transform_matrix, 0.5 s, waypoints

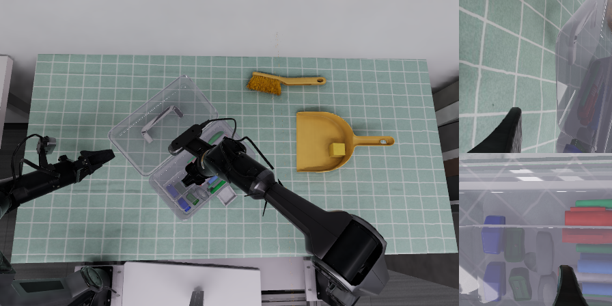R 280 33 96, 9 22 -97, 64 -76 -11, 49. L 298 282 98, 46 -73 -51, 5 -54 84, 98. Camera 147 12 868, 21 -6 -98, -1 -100 6
right matrix: 0.759 0.644 0.095 0.280 0.616 -0.757 0.217 0.033 0.212 -0.106 -0.972 0.096; gripper: 0.049
left matrix: 0.888 0.055 0.457 0.298 0.410 -0.545 -0.731 0.282 0.209 0.837 -0.506 0.098; gripper: 0.098

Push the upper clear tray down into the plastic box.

right matrix: 0.751 0.648 0.124 0.272 0.612 -0.754 0.239 0.024 0.248 -0.104 -0.963 0.102; gripper: 0.050
left matrix: 0.889 0.055 0.455 0.297 0.409 -0.543 -0.733 0.282 0.207 0.838 -0.505 0.097; gripper: 0.099
